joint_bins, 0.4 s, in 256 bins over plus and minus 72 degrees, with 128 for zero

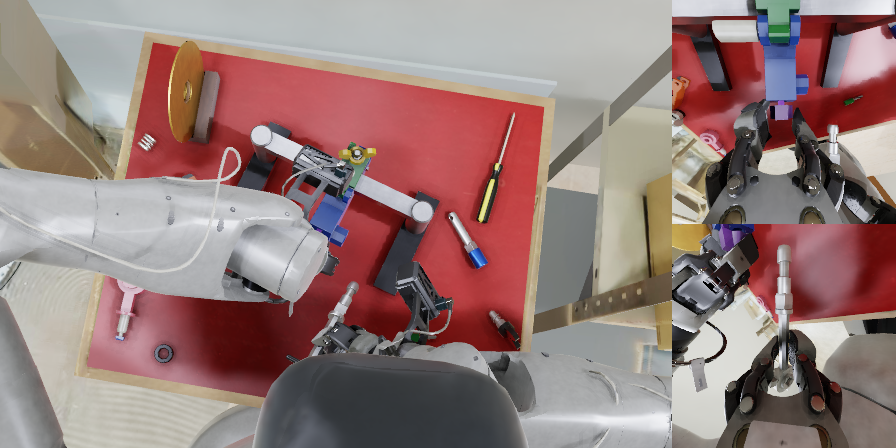R joints -30 -47 4 -139 102 37 -51, 214 47 167, 20 62 -76, -56 -57 -61, 13. L joints -22 -61 36 -116 -49 46 -20, 331 81 116, 15 -11 -98, -33 -94 6, 28. Camera 179 26 1255, 16 2 -99, 13 -99 0

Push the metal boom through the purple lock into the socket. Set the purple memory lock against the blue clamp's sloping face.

128 128 128 128 128 128 128 0 124 125 132 129 123 124 131 0
